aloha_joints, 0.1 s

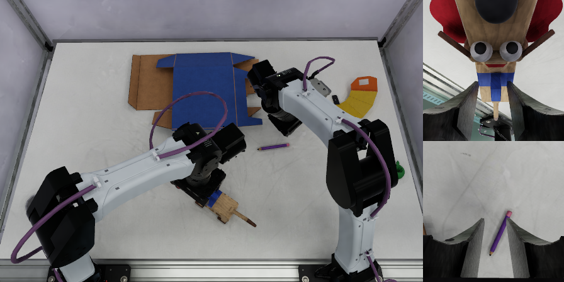R joints 23 121 95 -63 34 81, 393 -208 66, 24 -51 -83, -85 -52 8, 30. L joints -54 107 86 -70 -6 -107, 192 14 98, 5 8 -100, 80 -59 0, 37. Camera -25 -3 869, 42 1 -91, 0 -100 -1
[-0.939, 1.865, 1.493, -1.228, -0.096, -1.874, 0.42, 0.404, 2.104, 1.657, -1.106, 0.600, 1.407, 0.34]

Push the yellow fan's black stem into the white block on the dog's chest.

[-0.939, 1.865, 1.492, -1.226, -0.094, -1.874, 0.41, 0.421, 2.108, 1.662, -1.051, 0.750, 1.132, 0.35]
